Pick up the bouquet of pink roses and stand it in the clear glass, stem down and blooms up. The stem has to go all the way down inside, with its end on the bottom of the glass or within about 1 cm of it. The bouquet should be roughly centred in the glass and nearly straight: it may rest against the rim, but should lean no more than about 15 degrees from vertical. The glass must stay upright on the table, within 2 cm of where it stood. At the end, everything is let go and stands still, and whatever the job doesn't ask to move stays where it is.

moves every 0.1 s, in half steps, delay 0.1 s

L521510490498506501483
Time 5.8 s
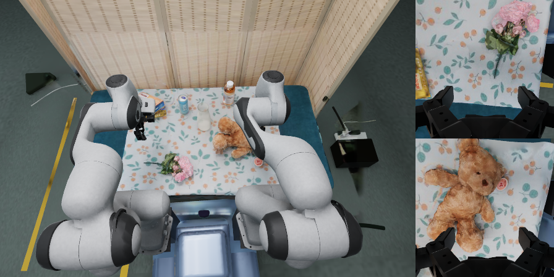C562 R547733385500600502507502400085e553649265 L423731379502600504508503400085e430649258

L539520481494512501483
L560538471491518502487
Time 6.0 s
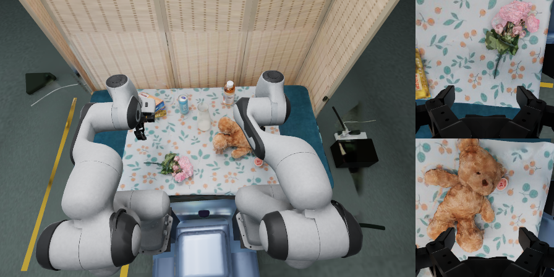C562 R547733385500600502507502400085e553649265 L424731379501600503507503400072e429649258

L573556462487522501500
L576564456487522501500
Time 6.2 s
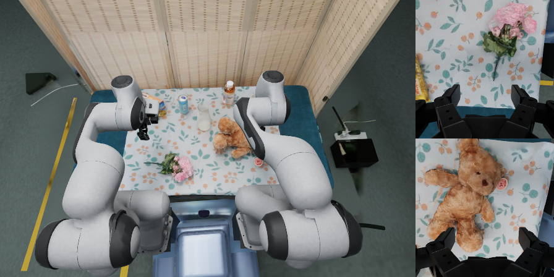C562 R547733385500600502507502400085e553649265 L429733378500600501502501400068e429649258

L571574459485522501500
L564582464487524501500
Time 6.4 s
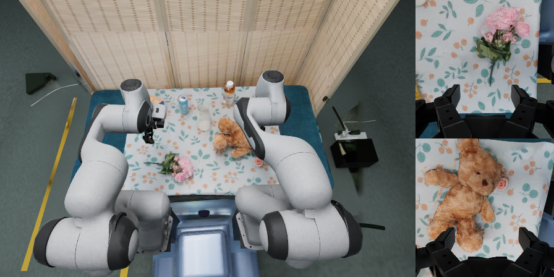C562 R547733385500600502507502400085e553649265 L434738374499600498496498400068e428649258

L558586471487524501500
L550594479488524499500
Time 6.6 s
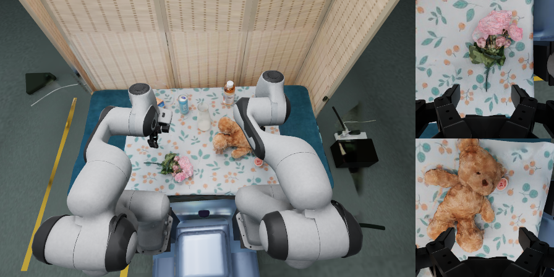C562 R547733385500600502507502400085e553649265 L438743372498600495491494401068e427649259

L541594485488522499500
L533588489490520500500
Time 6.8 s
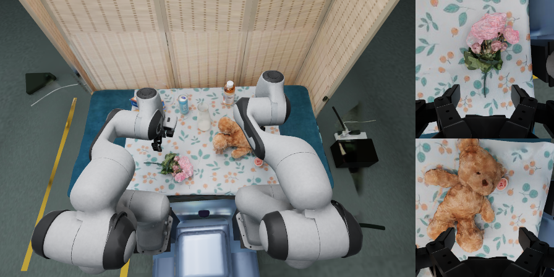C562 R547733385500600502507502400085e553649265 L441748370497600492485492401068e427648262

L529576492490516498500
L522558495492512498500
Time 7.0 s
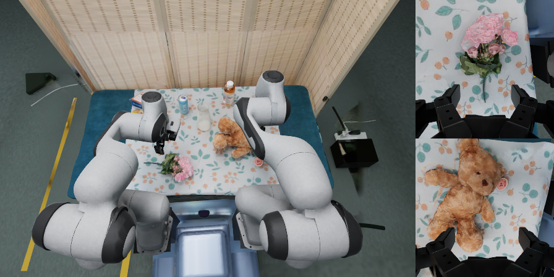C562 R547733385500600502507502400085e553649265 L443754369496599490481489402068e426646265

L517548496494512499500
L515542499497510497500
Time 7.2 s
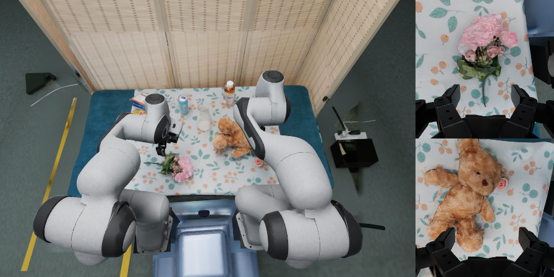C562 R547733385500600502507502400085e553649265 L444757369496599488479488403068e427645268

L513540499497510497500
L513540497497508497500
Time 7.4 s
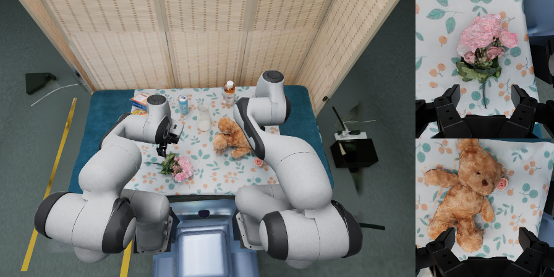C562 R547733385500600502507502400085e553649265 L444758369496599488477487403068e427645270

L511538496496508499500
L511536496496508499500
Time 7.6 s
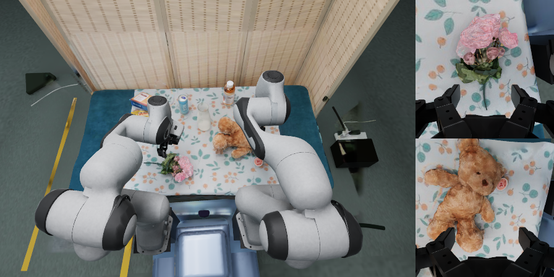C562 R547733385500600502507502400085e553649265 L444760369496599487476486404068e427644271

L511536496496508499500
L511532498499506498500
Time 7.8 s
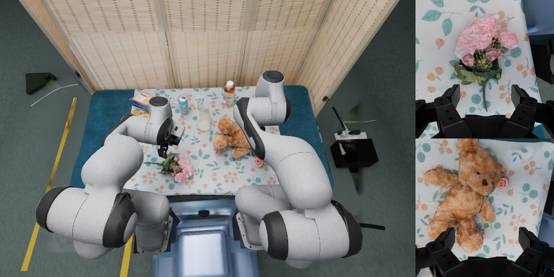C562 R547733385500600502507502400085e553649265 L445762369495599486475485404068e427644273

L509528498
L506522499
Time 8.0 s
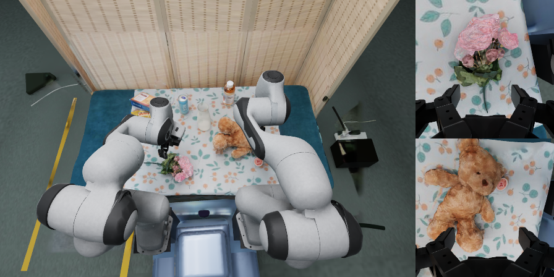C562 R547733385500600502507502400085e553649265 L445763369495599486474485405068e427643274

L507518497
L507514497
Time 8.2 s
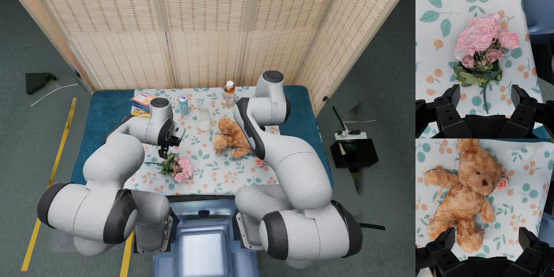C562 R547733385500600502507502400085e553649265 L445763369495599486474485405068e427643274

L507514497
L507514497
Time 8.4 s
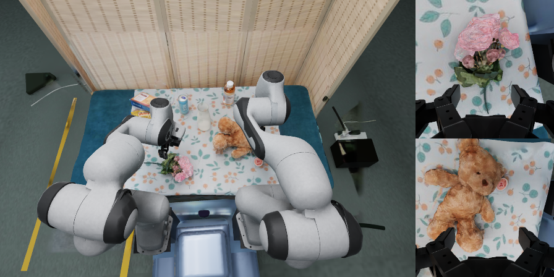C562 R547733385500600502507502400085e553649265 L445764369496599486473486405068e427643274

L504510499
L504506499
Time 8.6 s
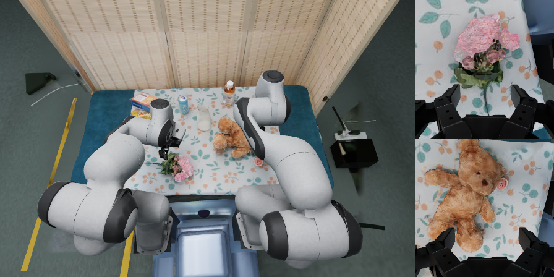C562 R547733385500600502507502400085e553649265 L446765368496599486473486405068e427643275

hold
hold
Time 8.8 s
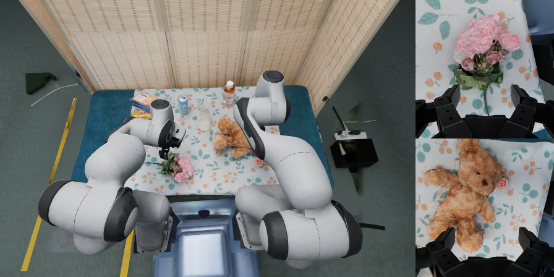C562 R547733385500600502507502400085e553649265 L446765368496599486473485405068e427643275

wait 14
L499516498
L497536495
L496566491
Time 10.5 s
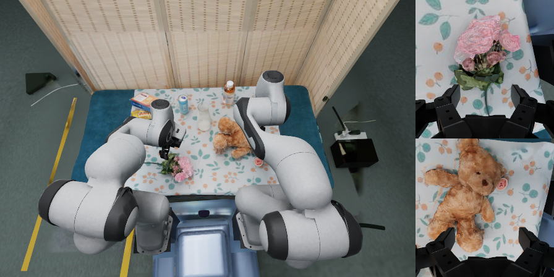C562 R547733385500600502507502400085e553649265 L446765369496599487473486405068e428643276

L495592485
L496588483
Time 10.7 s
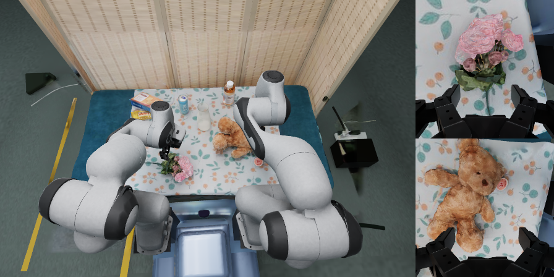C562 R547733385500600502507502400085e553649265 L446770368496599488473487405068e428642278

L496596481
L496598483
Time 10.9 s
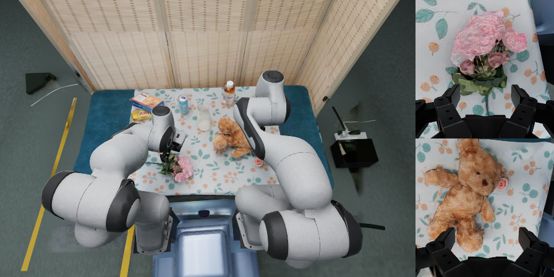C562 R547733385500600502507502400085e553649265 L445777367496599488472487405068e429641284

L497584487
L495584485
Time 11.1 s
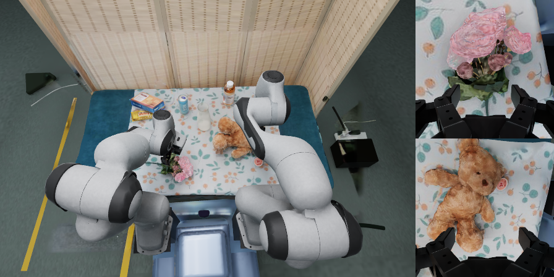C562 R547733385500600502507502400085e553649265 L445782366497599488472487405068e429641288

L495578486
L494572488
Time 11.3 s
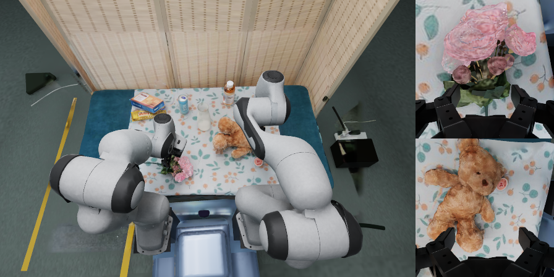C562 R547733385500600502507502400085e553649265 L446786366497599487472487405068e430641293

L494564488
L494550490
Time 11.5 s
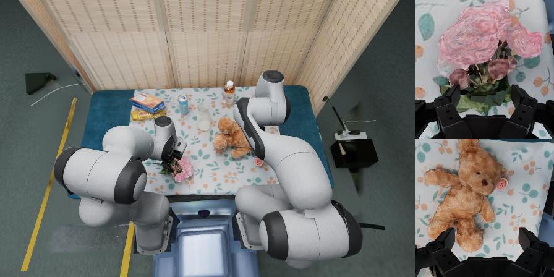C562 R547733385500600502507502400085e553649265 L446791365497599487472487405068e431641298

L492544492
L491538494
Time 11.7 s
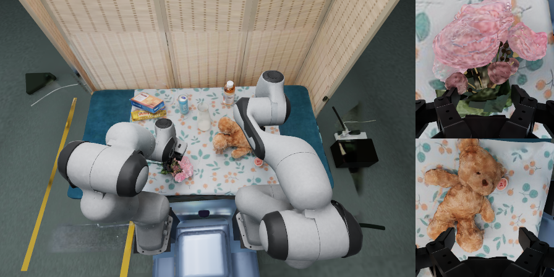C562 R547733385500600502507502400085e553649265 L446793365497599487472486405068e431641301

L489536493
L489534493
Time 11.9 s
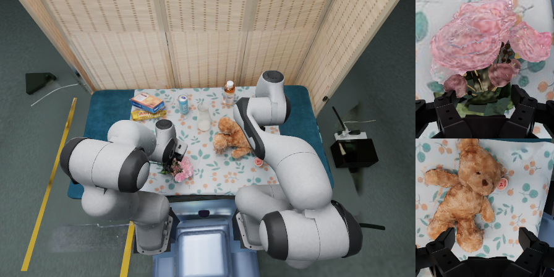C562 R547733385500600502507502400085e553649265 L446795364498599487472486405068e431641304

L489534493
L490534491
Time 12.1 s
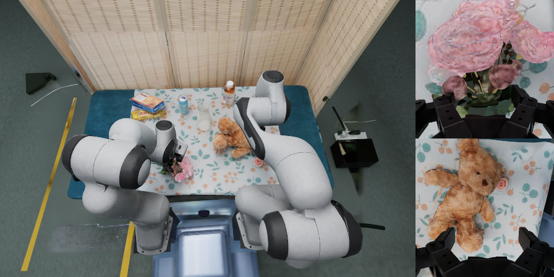C562 R547733385500600502507502400085e553649265 L446796364498599487472486405068e432641306

L490530491
L490526491
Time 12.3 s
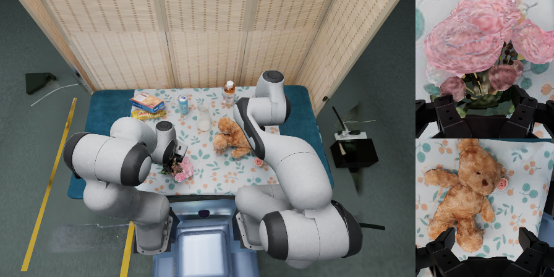C562 R547733385500600502507502400085e553649265 L446798364497599487472486405068e432642308

L489520493
L489516495
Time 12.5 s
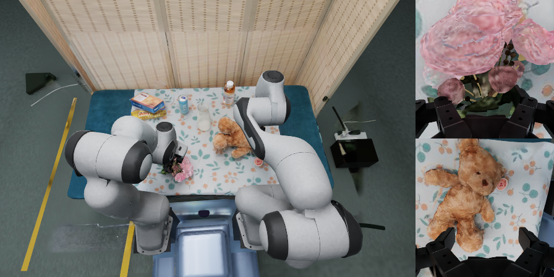C562 R547733385500600502507502400085e553649265 L446799364497599486472486405068e432642309

L491512496
L491512496
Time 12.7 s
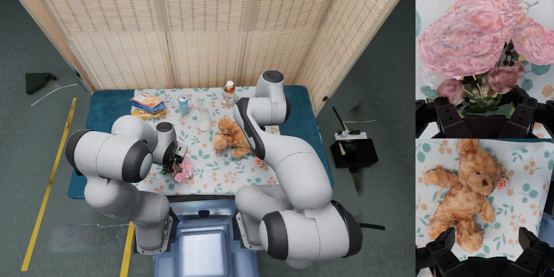C562 R547733385500600502507502400085e553649265 L445799364497599486472486405068e432642309

L493510496
L495508497
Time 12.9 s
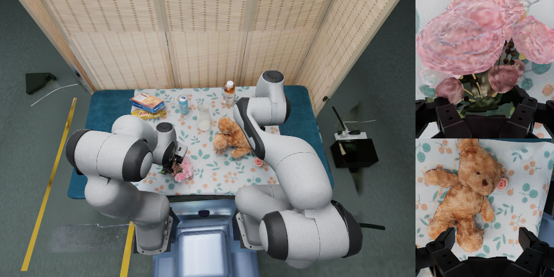C562 R547733385500600502507502400085e553649265 L445800364496599486473486405068e432642310

L497504497
hold
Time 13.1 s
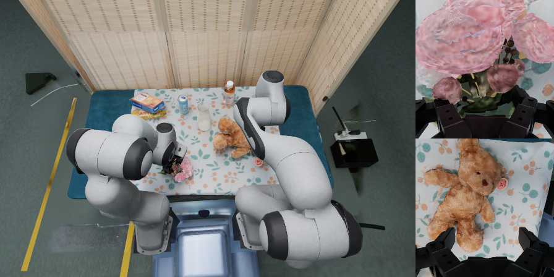C562 R547733385500600502507502400085e553649265 L444800363496599486473485405068e432642311

hold
hold
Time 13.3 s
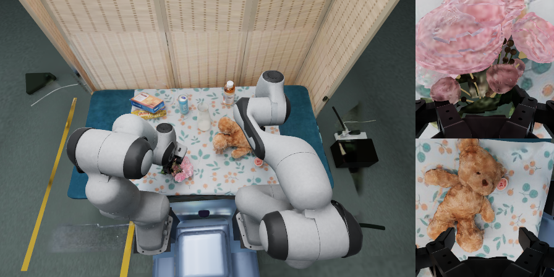C562 R547733385500600502507502400085e553649265 L444800363496599486473485405068e432642311

hold
L500498500500500500460
L500498500500500500460
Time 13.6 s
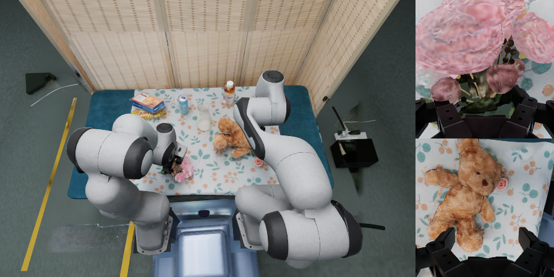C562 R547733385500600502507502400085e553649265 L444800363496599486473485405065e432642311

L500498500500500500460
L500498500500500500460
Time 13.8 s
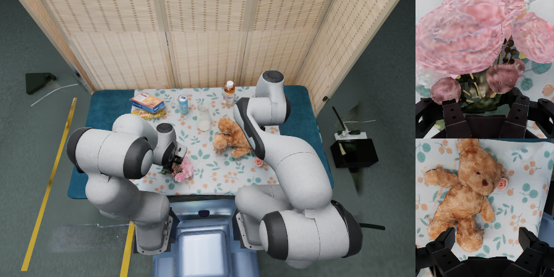C562 R547733385500600502507502400085e553649265 L444800363496599486473485405047e432642311

L500498500500500500460
L500498500500500500460
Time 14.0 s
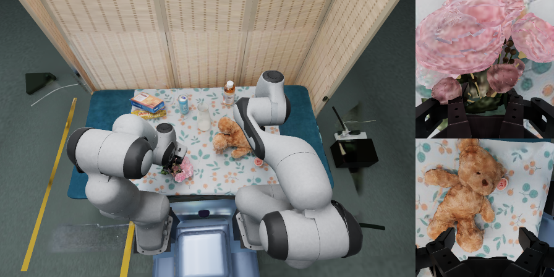C562 R547733385500600502507502400085e553649265 L444800363496599486473485405043e432642311

L500498500500500500460
L500498500500500500460
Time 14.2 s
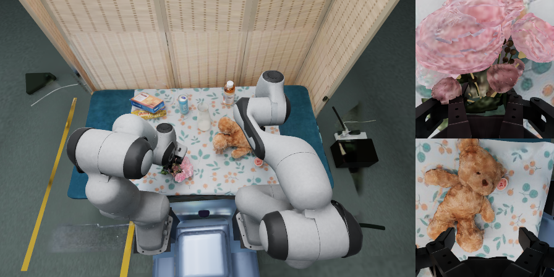C562 R547733385500600502507502400085e553649265 L444800363496599486473485405042e432642311

L500498500500500500460
hold
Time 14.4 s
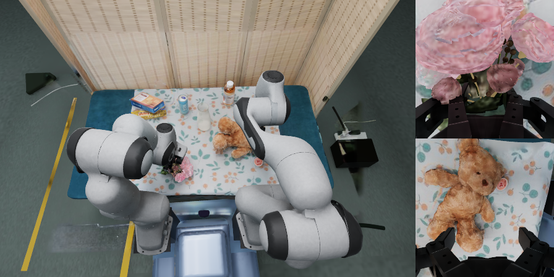C562 R547733385500600502507502400085e553649265 L444800364496599486473486405042e432642311

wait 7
L501474502
L503450507
L507406514499496487490
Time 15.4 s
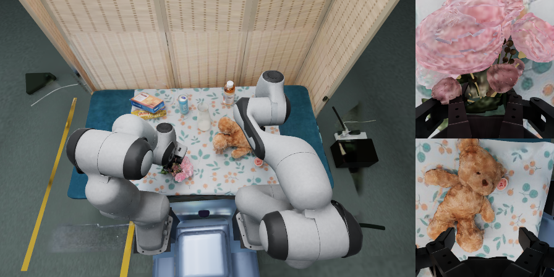C562 R547733385500600502507502400085e553649265 L444799364496599486473485405042e432642308

L515368522500490475490
L524342530501488461490
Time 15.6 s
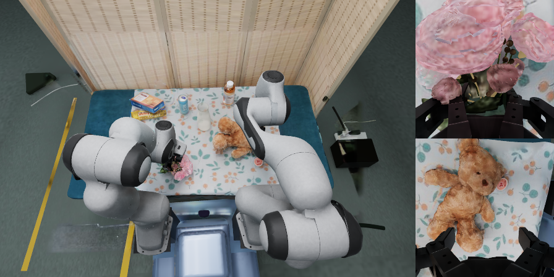C562 R547733385500600502507502400085e553649265 L444792365499599485476485404042e431641301

L528330531503488453490
L535330533504488449490
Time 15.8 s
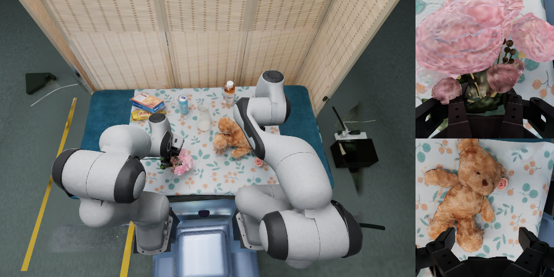C562 R547733385500600502507502400085e553649265 L445781368509599486479488403042e428641290

L539334534504488448490
L546340540505488446490
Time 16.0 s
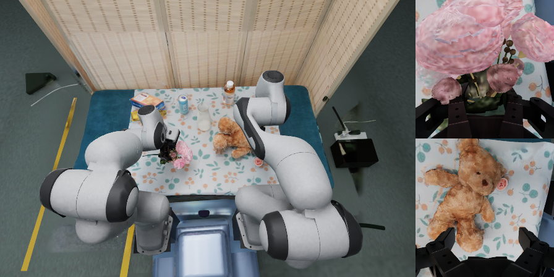C562 R547733385500600502507502400085e553649265 L447769371521597488482492402042e425642280

L551346545503490445490
L556350552503490445490
